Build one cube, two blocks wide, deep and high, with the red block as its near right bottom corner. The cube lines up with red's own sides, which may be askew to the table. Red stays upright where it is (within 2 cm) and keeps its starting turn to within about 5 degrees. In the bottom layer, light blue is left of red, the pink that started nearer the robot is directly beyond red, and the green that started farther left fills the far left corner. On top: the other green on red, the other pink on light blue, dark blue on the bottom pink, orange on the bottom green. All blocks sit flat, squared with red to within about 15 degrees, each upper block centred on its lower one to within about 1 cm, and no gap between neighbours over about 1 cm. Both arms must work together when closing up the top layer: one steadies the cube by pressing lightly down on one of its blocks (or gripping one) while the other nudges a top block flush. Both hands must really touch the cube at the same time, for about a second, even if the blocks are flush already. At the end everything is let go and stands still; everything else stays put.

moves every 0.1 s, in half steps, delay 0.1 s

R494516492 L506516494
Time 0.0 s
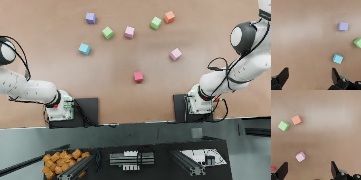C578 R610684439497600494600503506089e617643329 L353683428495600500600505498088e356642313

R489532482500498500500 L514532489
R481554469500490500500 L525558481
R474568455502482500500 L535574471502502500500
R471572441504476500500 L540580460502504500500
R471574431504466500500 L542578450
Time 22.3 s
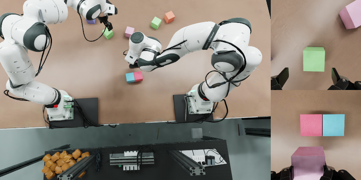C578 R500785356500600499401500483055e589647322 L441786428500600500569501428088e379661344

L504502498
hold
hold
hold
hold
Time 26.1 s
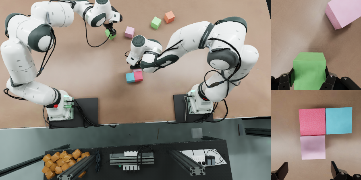C578 R501792358499600503401500487089e586649325 L449795422501600502565501424058e382664345

R565480565494514500500 L523472393498522500490
R567478571494520500500 L523470395498526500490
R563478569494522500500 L520470399500528500490
R561478567494526500500 L518470401500530500490
R561478565494528500500 L518470401500532500490
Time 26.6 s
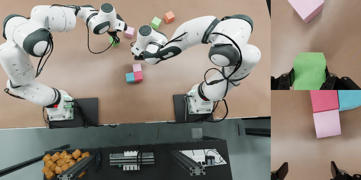C578 R512791374500600502400500500089e590648328 L458792404501600500555499416058e383659338

R559476565494530500500 L518470403500532500490
R557476567496532500500 L518470403502532500490
R553474566496534502500 L518472405502532500490
R549474566494536502500 L518472407502532500490
R549476566494536502500 L518472407502532502490
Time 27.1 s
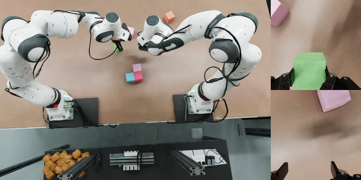C578 R523791389500600502402500519089e593649331 L466790387501600499540499408058e384655332

R549478568494536502500 L518472409502532502490
R547480568494536502500 L516472409502532502490
R545484568494536502500 L516472409500528502490
R543488570492536502500 L516472409500524502490
R539492570492536502500 L514472413500522502490
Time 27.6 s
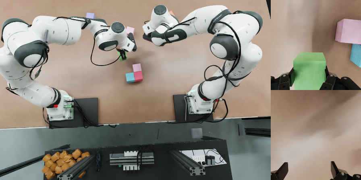C578 R533788404500600504408499540089e595649333 L474787370501600500524499403058e386653327

R537496574492536502500 L507474424500516502490
R537500576492536502500 L501476434502512502490
R535502576492536504500 L494478446502506504490
R535502578492536504500 L486482461
R535502578492536504500 L481484475
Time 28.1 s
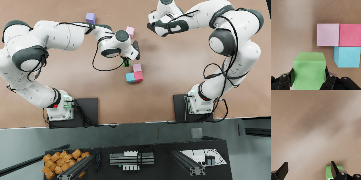C578 R543787419501600504420499559089e596650338 L481785358502600500516499401058e387652323

R535500578492534504500 L477486487
R535500578492534504500 L474486493
R535500578492536504500 L474486493
R533500577492536506500 L474486493
R533500579492534506500 L478486493
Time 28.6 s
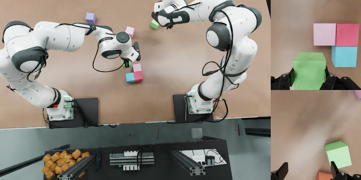C578 R551787433502600504433499574089e597653344 L481785357501600500515499401058e387652322

R533502579492530506500 L484488495
R533502579492528506500 L490492496
R531502577492522506500 L496498498
R525502571492518506500
R519502563492514506500 L504504498
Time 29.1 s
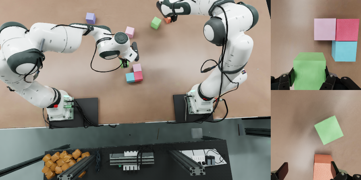C578 R561787448503600504447498585089e597658351 L477782356499600501515501401058e385650319

R512500553492510508500 L506504498
R506500540492508508500 L508504496
R503500530492506508500 L508504496
R499500524492504508500 L508504496
R497500520494502508500 L506504498
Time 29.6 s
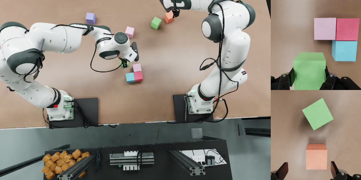C578 R567787458503600503453499588089e598663357 L477782356499600501516501401058e385649319

R497498518494500508500 L506504498
R497498516494500508500 L506504500
R499498516492500508500 L506504500
R499500514492498508500 L506504500
R496500510492498508500 L506504500
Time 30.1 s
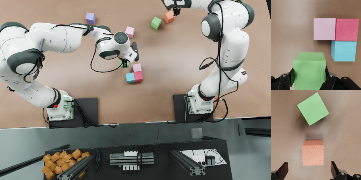C578 R568787462503600503455499589089e598664359 L477782356499600501516501401058e385649319

R492500506492498508500 L506504500
R490500502492496508500 L506502502
R490498500494496508500 L506502502
R490498500494496508500 L506500502
R490498498494496508500 L504500502
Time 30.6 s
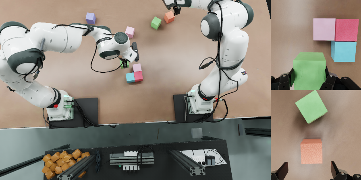C578 R569787463503600503455499589089e598665360 L477783355500600500516500401058e385650320

R492498500494498506500
R494500500496498504500
R494502502
R494502500
R494502498
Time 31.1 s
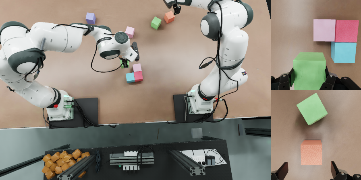C578 R568787463501600500454500589089e598666360 L478783356500600500516500401058e385650320

hold
hold
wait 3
L504518498
L510536496
L514560495
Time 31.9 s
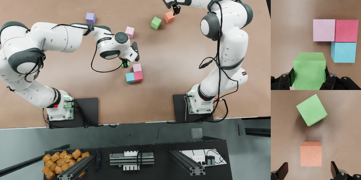C578 R568787463500600500453500588089e598666361 L478784355500600500516500401058e386650321

L516572497
L514566503
L516558507
L516548509506496500490
L516536509506496500490
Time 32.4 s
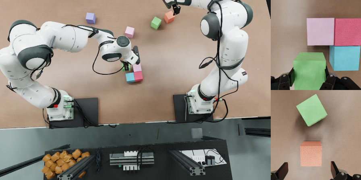C578 R568787463500600500453500588089e598666361 L480794353500600497514497401058e390655326

L516528509506496500490
L516522507506496500490
L516518509508496500490
L514518507508496502490
L514518507508496502490
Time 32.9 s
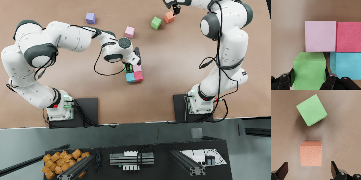C578 R568787463500600500453500588089e598666361 L482799353501600496515496401058e393658329

L514518507508498502490
L512516507508498500490
L508514508508498500490
L506510508506496500490
L502506510506496502490
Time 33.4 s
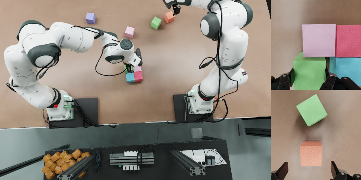C578 R568787463500600500453500588089e598666361 L484802353501600497515497401058e396660330

L502502510508496502490
L502502508508496502490
L500502508508496502490
L500502506
L500502504
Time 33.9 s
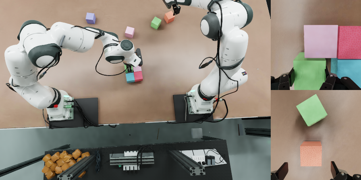C578 R567787463500600500453500588089e598666361 L484802354500600499516499401058e396660330

hold
hold
hold
hold
hold
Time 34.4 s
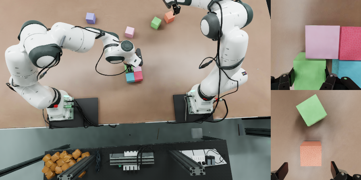C578 R568787463500600500453500589089e598666361 L484803354500600500517500401058e396661330

hold
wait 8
L500498500500502500515
L500498500500502500515
L500498500500500500515
L500500498498500500511
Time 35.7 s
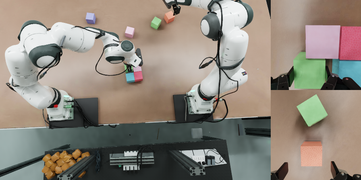C578 R568787463500600500453500589089e598666360 L484802354500600500516500401068e396661330

hold
hold
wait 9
L500486500
L500472500
L500460500
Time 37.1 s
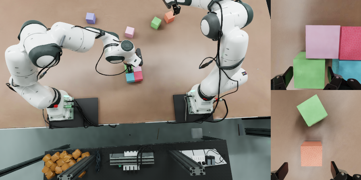C578 R568787463500600500453500589089e598666360 L484802354500600500517500401074e396661330

L498450500
L494454500
L490460500
R502506502 L486470499488502497500
R502512502 L486478501472502495500
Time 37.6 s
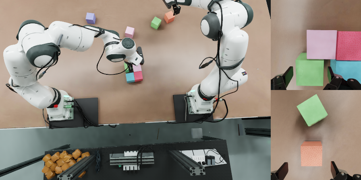C578 R568787463500600500453500588089e598666361 L486798354500600498517498401074e394660330

R504538502 L486482507460502492515
R504562504500502502500 L487488513456500492515
R504588506 L498502508456500490514
R504608508 L506516498458500490500
R501602512 L512524491464500492500
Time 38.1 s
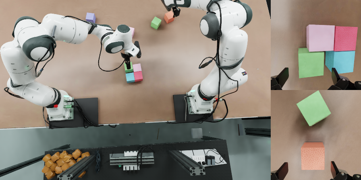C578 R568791462500600500454500589089e598667361 L483794355503597476516476404088e389660336

R499580514 L515534479476502495500
R497554514 L517542473486502497500
R495528516 L516530465492502498500
R495514518 L514518465
R495510518500502502460 L513506469
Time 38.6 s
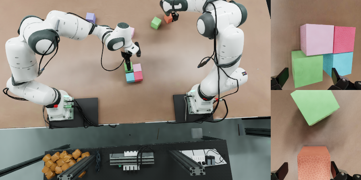C578 R569804461501600500454501589089e597672366 L484800352506592461515460409088e390668344

R497510518500502502460 L511502472
R497512516500502502460 L509502470
R498514510500502502460 L505504468
R498512506498502500460 L501504470
R498512500498500500460 L499506470
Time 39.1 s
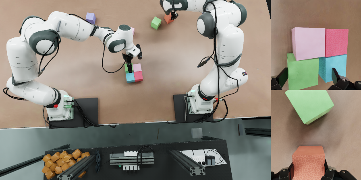C578 R569804463500600501455499589058e597673366 L486800348506591460513459410088e391668344

R498492498498500500460 L497506476504494500500
R498472496 L495506480504494502500
R494444490 L493504484504494502500
R491416484498498500490 L493504488504494502500
R489398476 L492502490504494502500
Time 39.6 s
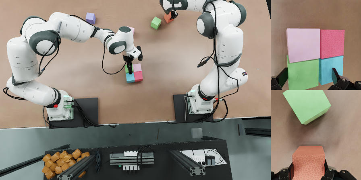C578 R568803464500600500455500589058e597673366 L487801346506591459512459410088e391668344

R482390455500492500490 L492502490504494502500
R475392437500490498490 L492504490504494502500
R479412431500488498490 L490502492504496502500
R476434413498484496490 L490500496
R472450403498480496490 L490496502
